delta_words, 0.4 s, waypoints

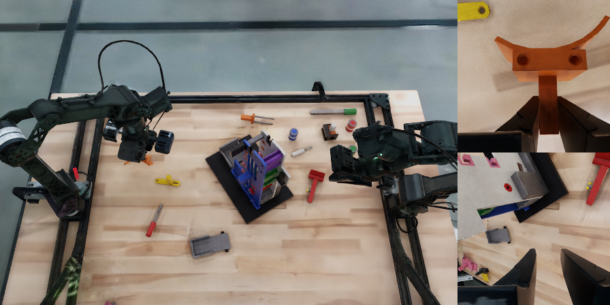R 246 822 321, -58 82 2, 82 58 -3, 19. L -260 971 481, -6 100 4, -97 -7 22, 13. Camera 1041, -1 90 43, 100 1 0

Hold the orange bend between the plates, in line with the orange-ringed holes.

R right 0 tipaway 0 open 1 L right 78 up 34 near 36 tipaway 20 cw 19 tipright 7 close 13
